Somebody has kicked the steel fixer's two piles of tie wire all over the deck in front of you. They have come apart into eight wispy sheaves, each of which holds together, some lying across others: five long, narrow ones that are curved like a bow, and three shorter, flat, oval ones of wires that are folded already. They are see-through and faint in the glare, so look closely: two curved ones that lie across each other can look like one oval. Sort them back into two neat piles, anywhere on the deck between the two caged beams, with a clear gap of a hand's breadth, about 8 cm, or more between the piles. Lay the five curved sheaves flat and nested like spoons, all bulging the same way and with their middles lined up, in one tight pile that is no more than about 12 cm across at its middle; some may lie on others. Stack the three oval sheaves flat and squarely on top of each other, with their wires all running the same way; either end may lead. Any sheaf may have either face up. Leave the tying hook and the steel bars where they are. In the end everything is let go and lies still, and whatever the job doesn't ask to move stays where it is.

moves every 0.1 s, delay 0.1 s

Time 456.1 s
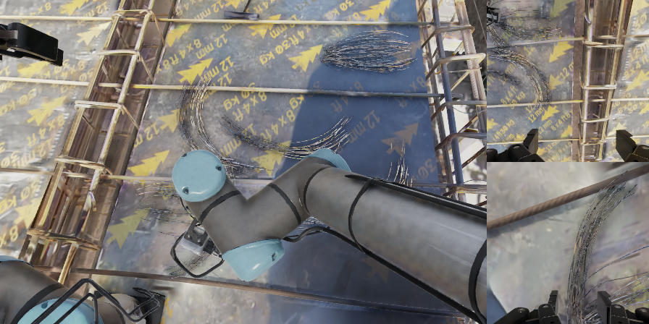C565 R478685294500600500410500544048 L419588335504589546401498514087

R501503499
R501502499500500500468
R501502499500500500483
R501501499499500499483
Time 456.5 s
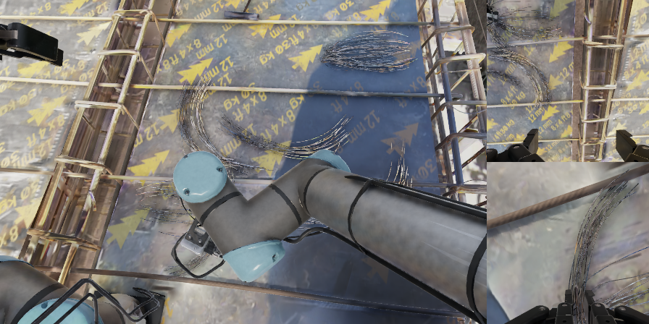C565 R479686294500600501410500544016 L419588335504589546401498514087

R501501499499500499483
R500485499
R500468500
R499452500
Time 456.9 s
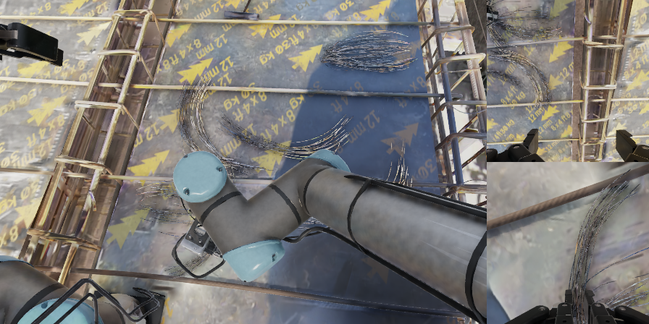C565 R479686294501600500410501544016 L419588335504589546401498514087

R498439501
R498449501
R498463501
R499477501
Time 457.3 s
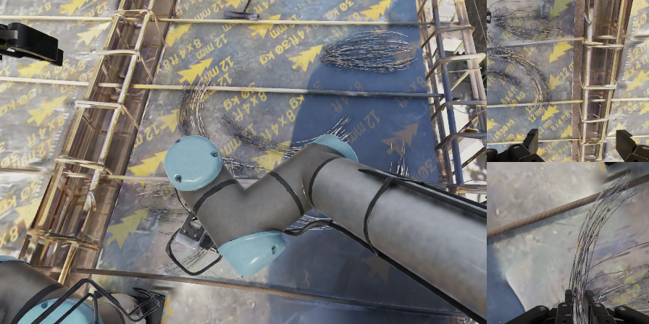C565 R479674294501600499410501544016 L419588335504589546401498514087

R499487501
R499492501
R498494501
R498496501
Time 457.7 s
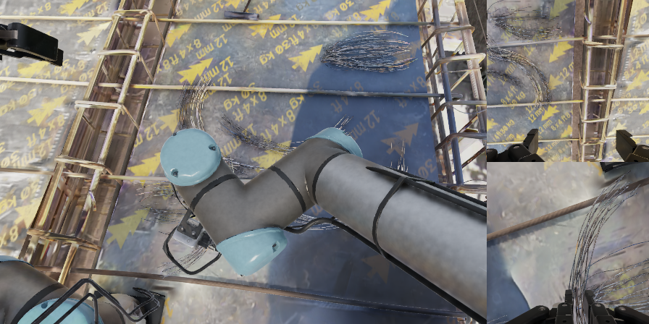C565 R479671294501600499410501544016 L419588335504589546401498514087

R499498501
R499499500
hold
hold
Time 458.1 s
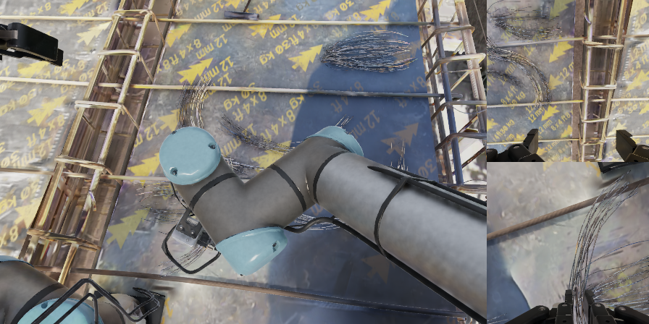C565 R479670294501600500410501544016 L419588335504589546401498514087

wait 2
R507501510501507501490
R513501521501513501490
R526502540501526502490
R536501557501536503490
R545501570501544503490
R550501579501550503490
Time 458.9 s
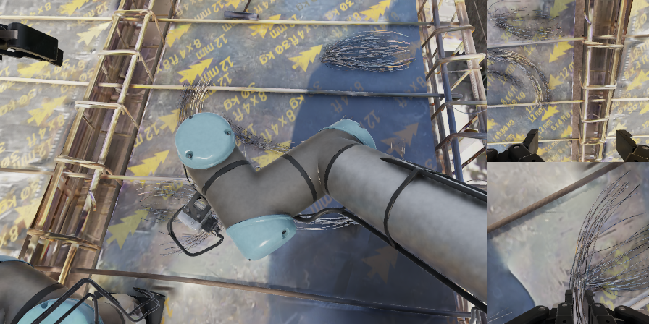C565 R484670302499600501420499559016 L419588335504589546401498514087

R553501584501553504490
R555501586501554504490
R555501587500555505490
R556501587500555505490
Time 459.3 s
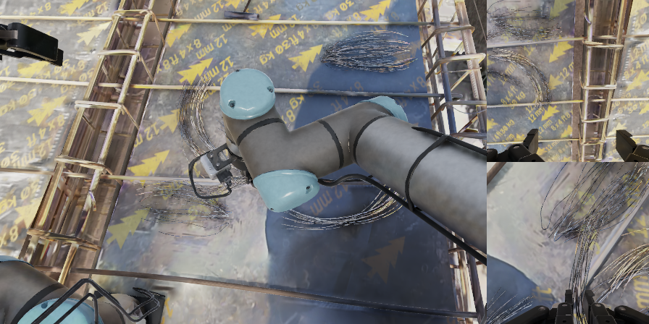C565 R497670324496600503457495590016 L419588335504589546401498514087

R553504583499552505490
R551508579499550505490
R541521563499539504490
R532533548499530503490
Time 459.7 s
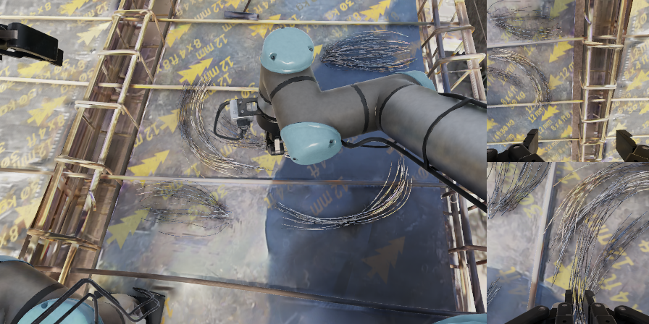C565 R508670342494600505494495600016 L419588335504589546401498514087

R521539530500519502490
R512542518500511501490
R507536509500506501490
R504530503
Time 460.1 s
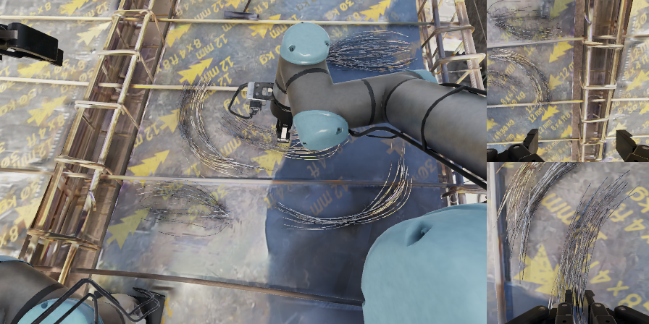C565 R514678351493600506514495599016 L419588335504589546401498514087

R503520501
R502513500
R501508500499500500514
R501505499499500500513
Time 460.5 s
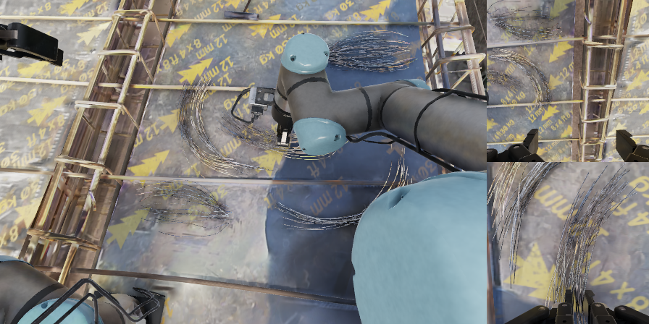C565 R514684352493600506515495599016 L419588335504589546401498514087

R501504499499500499513
R501503500500500500513
R501501500500500500507
hold
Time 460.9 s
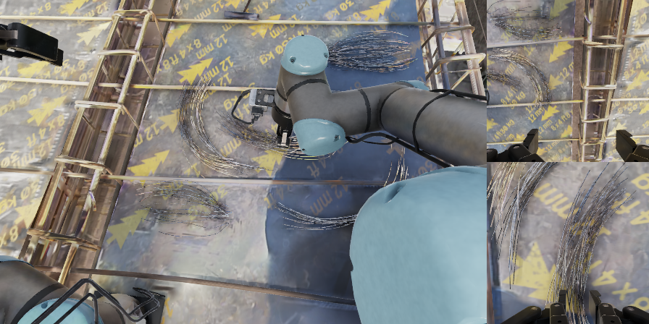C565 R514685351493600506515495599029 L419588335504589546401498514087

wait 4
R501486499
R502473499
R488457501499508498500
R473445505499517497500
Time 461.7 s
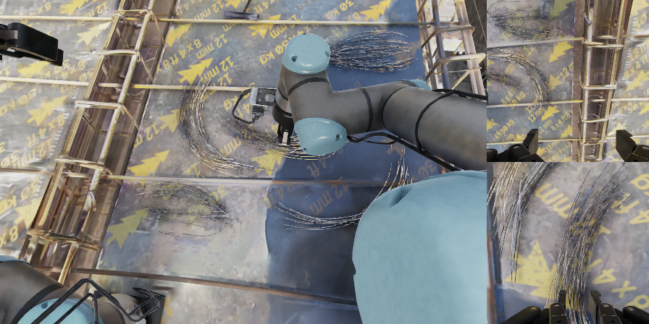C565 R515683351493600506516496599029 L419588335504589546401498514087

R448454511499530495500
R427467516499541494500
R412480519500548494500
R403491521501553493500
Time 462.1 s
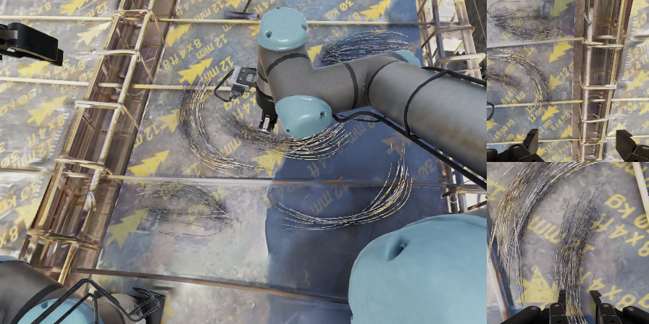C565 R502671354498600506541495591029 L419588335504589546401498514087

R398497522502555493500
R396499523503556493500
R396501523505556493500
R397501522506555493500
